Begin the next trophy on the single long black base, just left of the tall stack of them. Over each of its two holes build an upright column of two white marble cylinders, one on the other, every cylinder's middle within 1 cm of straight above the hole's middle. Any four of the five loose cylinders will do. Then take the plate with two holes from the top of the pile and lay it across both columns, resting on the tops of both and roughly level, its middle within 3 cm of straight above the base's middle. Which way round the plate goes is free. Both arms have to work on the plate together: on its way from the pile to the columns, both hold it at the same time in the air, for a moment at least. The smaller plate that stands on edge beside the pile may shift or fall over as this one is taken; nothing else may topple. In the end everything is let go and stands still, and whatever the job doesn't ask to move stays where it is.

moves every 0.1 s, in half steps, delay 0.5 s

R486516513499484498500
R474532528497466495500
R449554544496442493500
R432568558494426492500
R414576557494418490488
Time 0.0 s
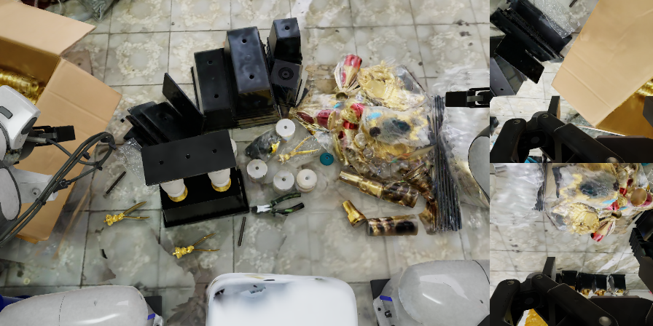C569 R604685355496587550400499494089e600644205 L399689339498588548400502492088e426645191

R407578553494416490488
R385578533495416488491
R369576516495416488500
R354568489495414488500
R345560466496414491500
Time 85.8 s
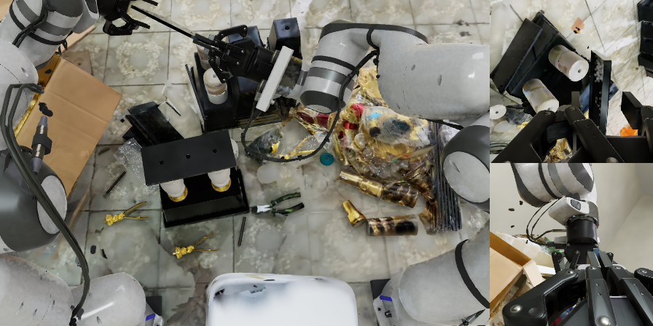C569 R469683390409464521539443572007e585628305 L440700420555578531539443572050e415622283

hold
R502502499 L496486499
R502502499 L491472495
R502502499 L480448490
R502502499 L473428484
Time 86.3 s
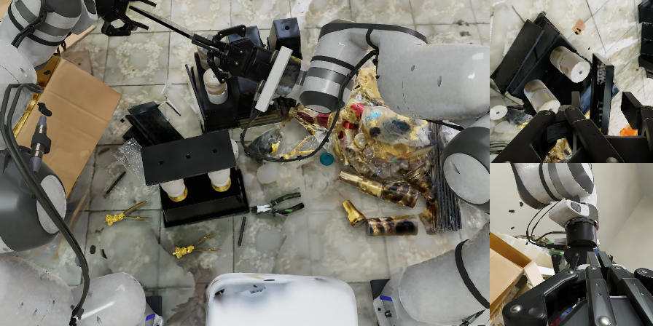C569 R468682389409464520539442572007e585627305 L439700420555578531539444573050e415622283

R507520498511506489492 L470414481
R509538496522512479493 L468410481
R511554491537518471493 L475426485
R511564484544522466492 L480444488
R510576472549522464493 L489468493
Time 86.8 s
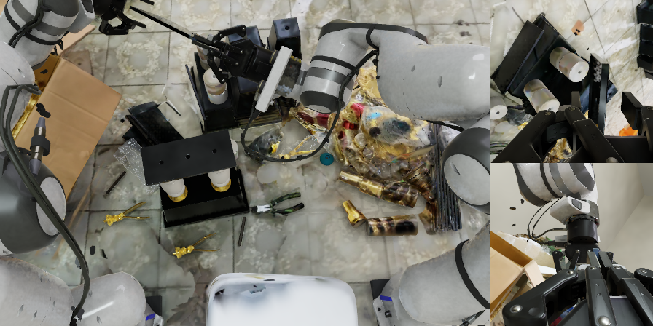C569 R468682389409464520539442572007e585627304 L438698419555578531539443572050e415622282

R510584463550522462493 L494482498
R510590457550524462493 L498490501
R508592455552526462492 L498492501
R498596468552526462493 L498492501
R488598484552526462493 L498492501
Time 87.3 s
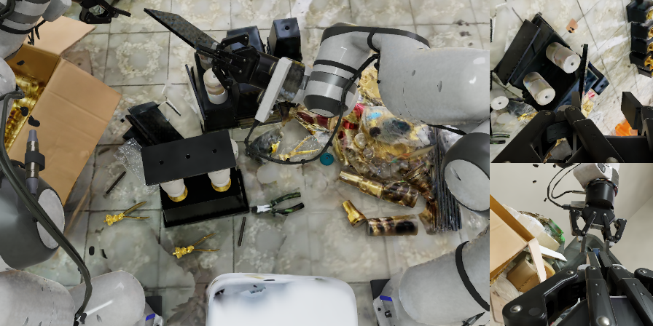C569 R470691388406475523535426558007e584626302 L433685416555577532539442572050e416620277

R475596510552526462493 L495494503
R465596530552526462493 L497496503
R466596534541520472492 L497500503
R468594535530514481493 L501502504
R473588532517508490492 L501504504
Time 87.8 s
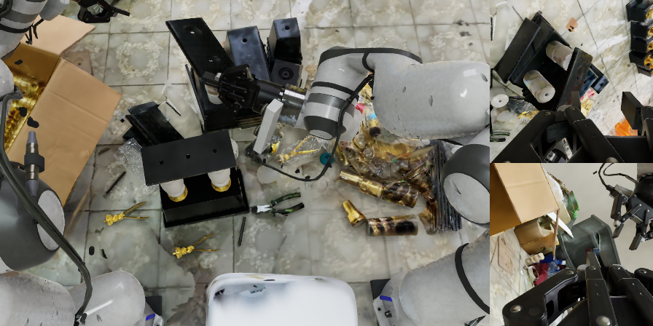C569 R471709381405491531519406528007e582625300 L433684416555577532539442572050e416620277

R479582530509506496493 L501504504
R481556526506506500492 L501504504
R482532522506504502493 L501502502
R481514518507504504492
R483504516507504506492
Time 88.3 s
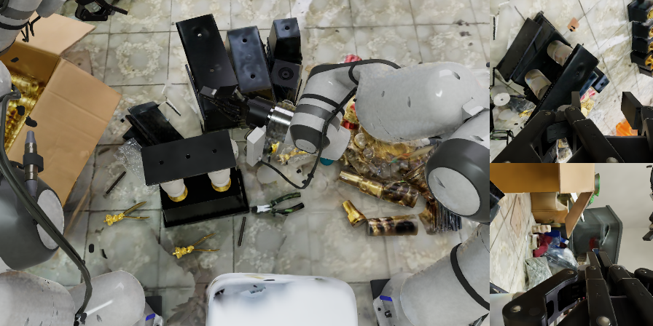C569 R469724382409500541501400502007e578628304 L432683415555578531539443572050e416620277

R484502512505504505492
R484502512505502505492
R487506511505502504492
R492506508
R496506505
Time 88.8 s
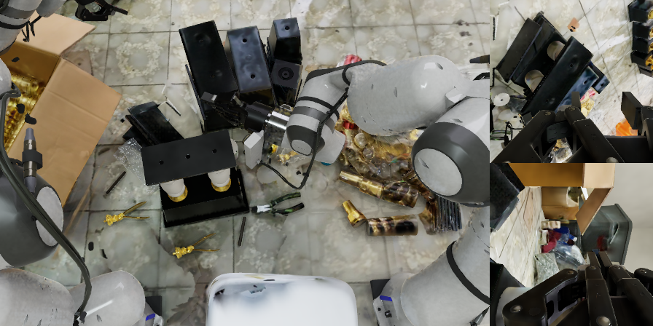C569 R468732383409502542498400501007e577633311 L432683416555578531539443573050e415620278

hold
hold
R501494498
R502494499
R502494499
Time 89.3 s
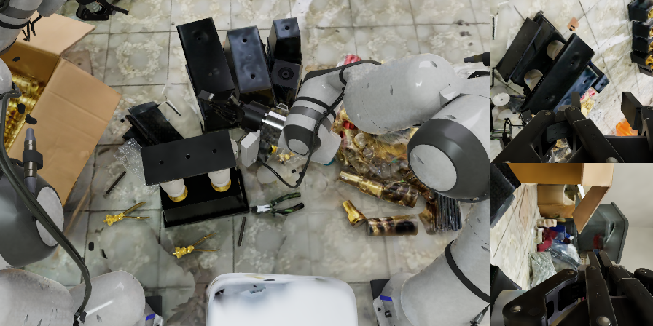C569 R466732385410500543499400498007e576634312 L433683416555578531539443573050e415620278

R503496497
R503496497
R503496497
R503496497
R503496497
R503496497
R503498497
R503500497
R503502497
R503502497
hold
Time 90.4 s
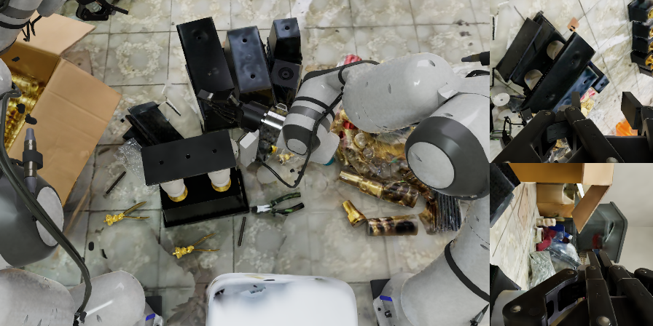C569 R466732385410499543500400498007e576635313 L433683416555578531539443573050e415620278

hold
hold
hold
hold
R495506503498510501492
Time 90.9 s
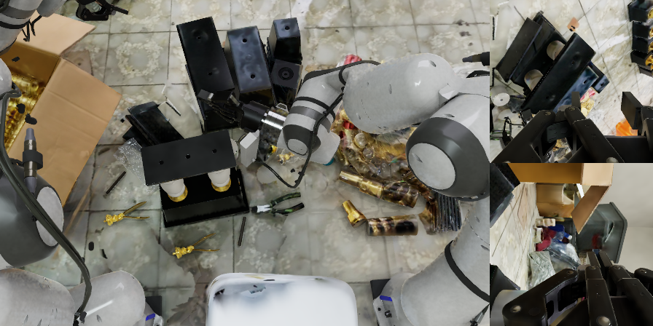C569 R466732385410499543500400497008e576635313 L433683416555578531539443573050e415620278

R492510506498520499492
R489516501500518500492
R485522494502510499492
R489524495
R491522502
R493520504
R492518506e503518526
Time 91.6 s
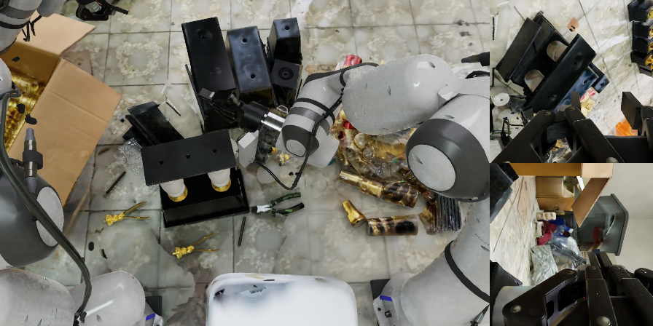C569 R467732386412499548501400500008e576635313 L433683416555578531539443573050e415620278

R492516506504502499539e504518524
R492514506504502499539
R494514507502502501537
R494514507502502501528
R494514507502502501519
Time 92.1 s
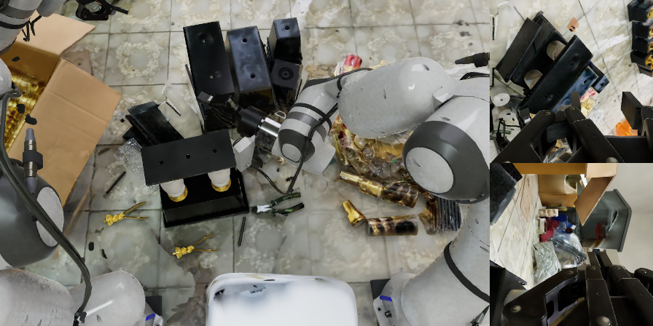C569 R466734385413500550500400500008e574635312 L433683416555578531539443572050e415620278

R494510509502502501510
R494504509
R495498505
R498496501
R500496500
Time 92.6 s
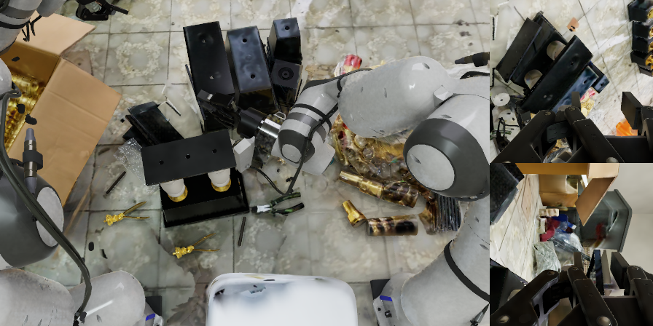C569 R466735385414500550499400499041e575635313 L433683416555578531539443572050e415620278

R502496499
R502498499
hold
hold
R517498490
